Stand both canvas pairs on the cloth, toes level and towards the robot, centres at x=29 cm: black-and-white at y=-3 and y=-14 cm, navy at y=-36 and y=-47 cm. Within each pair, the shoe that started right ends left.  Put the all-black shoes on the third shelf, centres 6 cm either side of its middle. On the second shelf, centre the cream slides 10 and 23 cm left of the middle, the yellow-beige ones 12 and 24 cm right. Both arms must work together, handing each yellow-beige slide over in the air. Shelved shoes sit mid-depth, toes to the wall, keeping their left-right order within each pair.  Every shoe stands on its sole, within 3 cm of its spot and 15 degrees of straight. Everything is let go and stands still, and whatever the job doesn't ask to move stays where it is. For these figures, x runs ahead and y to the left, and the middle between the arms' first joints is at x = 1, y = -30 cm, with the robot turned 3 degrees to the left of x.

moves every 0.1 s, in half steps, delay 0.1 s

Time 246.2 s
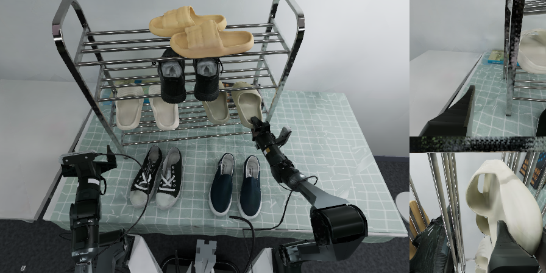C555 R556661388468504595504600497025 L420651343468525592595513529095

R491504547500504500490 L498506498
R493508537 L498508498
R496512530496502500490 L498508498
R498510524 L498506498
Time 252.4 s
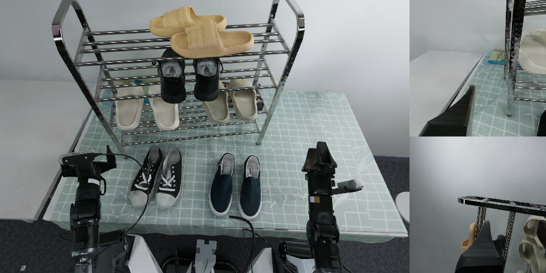C555 R591628336507471595508595529060 L420651343468524592595513530095

L498508500
L498508500
L498508500
L498508500
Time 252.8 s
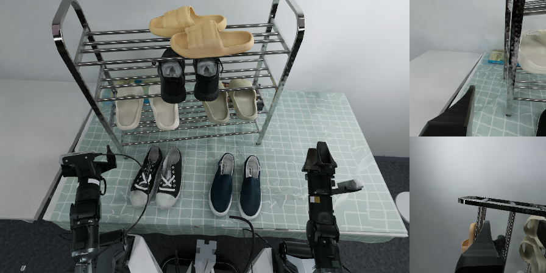C555 R591628336508471595508595529060 L420651343468525592595513529095

L498508500
L498508500
L498508500
L498508500
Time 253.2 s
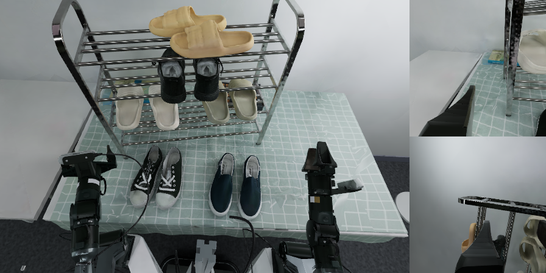C555 R591628336508471595508595529060 L420651343468525592595513529095

L498508498
L496508498
L496508498
L498508498
L498508500
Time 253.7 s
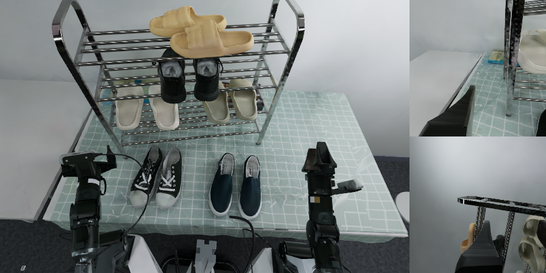C555 R591629336508471595509596528060 L420651343468524592595513529095

done
